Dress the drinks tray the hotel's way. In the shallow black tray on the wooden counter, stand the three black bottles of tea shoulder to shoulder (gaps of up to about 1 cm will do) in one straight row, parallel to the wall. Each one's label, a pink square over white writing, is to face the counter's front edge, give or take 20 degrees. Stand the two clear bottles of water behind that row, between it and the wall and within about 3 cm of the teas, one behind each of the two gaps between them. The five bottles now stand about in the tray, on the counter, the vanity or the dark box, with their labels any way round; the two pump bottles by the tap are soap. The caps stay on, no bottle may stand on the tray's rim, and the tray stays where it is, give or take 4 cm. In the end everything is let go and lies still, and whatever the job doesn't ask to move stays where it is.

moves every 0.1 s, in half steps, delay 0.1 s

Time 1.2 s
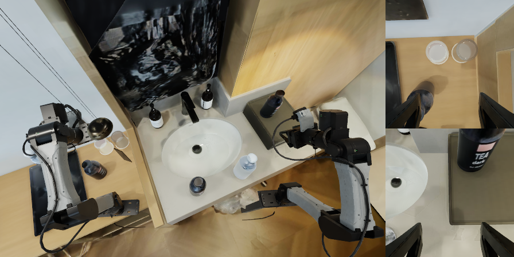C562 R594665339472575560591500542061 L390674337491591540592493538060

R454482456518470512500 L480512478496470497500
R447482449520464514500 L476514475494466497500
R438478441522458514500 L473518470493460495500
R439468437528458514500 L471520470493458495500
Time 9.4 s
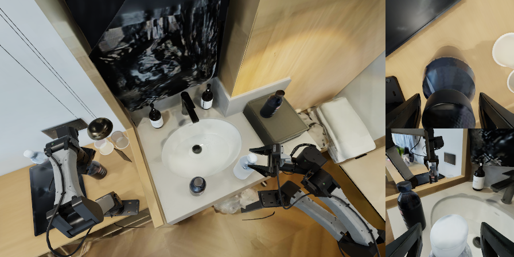C562 R554667312403511521521500598061 L381706316484599502513500599060

L496500497
R500496500 L496500497
R500496498 L496500497
R500496498
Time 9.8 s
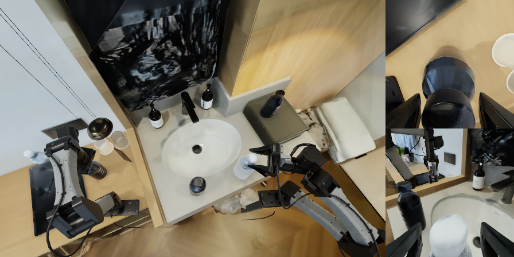C562 R553667312403511521522500598061 L381706316484599502512500599060

hold
R500496500
R500496500
hold
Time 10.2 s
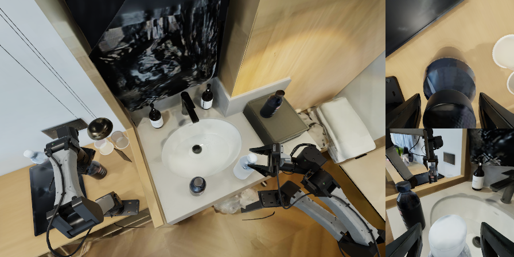C562 R554667312403511522522500598061 L381706316483599502512500599060

hold
hold
R502488498504500503460 L497492504504500503460
R503480496507500505460 L492482509507500507460
